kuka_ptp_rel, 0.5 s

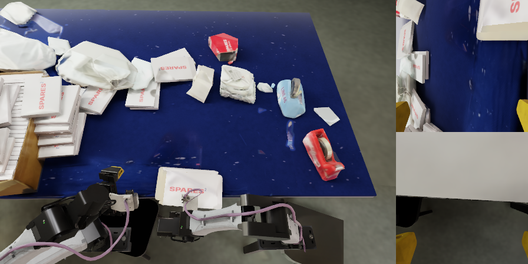R joints 87 118 71 -42 21 88, 75 15 -5, 36 -1 -93, -1 -100 0, 94. L joints -54 23 37 -56 -20 51, 146 237 194, 68 -36 -64, -70 -6 -71, 94. Camera -93 4 977, 49 -2 -87, -1 -100 2

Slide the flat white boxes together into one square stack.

R: PTP_REL {A1 -4.56, A2 0.16, A3 0.34, A4 1.51, A5 -0.27, A6 -4.71}
R: GRIP(94.0)
L: PTP_REL {A1 -0.20, A2 0.01, A3 0.10, A4 -0.13, A5 -0.09, A6 -0.19}
L: GRIP(94.2)
